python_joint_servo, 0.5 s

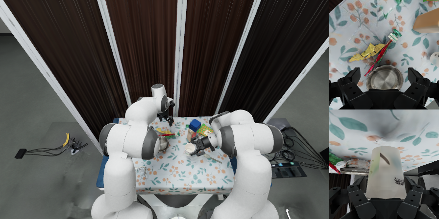R joints 9 26 -14 -132 69 105 -25, 425 -91 94, -18 87 -46, -98 -21 -1, 67. L joints -14 22 1 -106 -13 124 -12, 592 77 180, -11 -15 -98, -62 -76 19, 85. Camera -100 64 1124, 66 2 -75, 2 -100 -1
right.servo_j([0.165, 0.446, -0.248, -2.310, 1.197, 1.825, -0.428])
right.gripper.move(0.067)
left.servo_j([-0.251, 0.392, 0.026, -1.856, -0.219, 2.161, -0.206])
left.gripper.move(0.085)

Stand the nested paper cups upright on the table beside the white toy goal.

right.servo_j([0.169, 0.415, -0.251, -2.328, 1.185, 1.833, -0.404])
left.servo_j([-0.341, 0.401, 0.044, -1.799, -0.083, 2.177, -0.322])
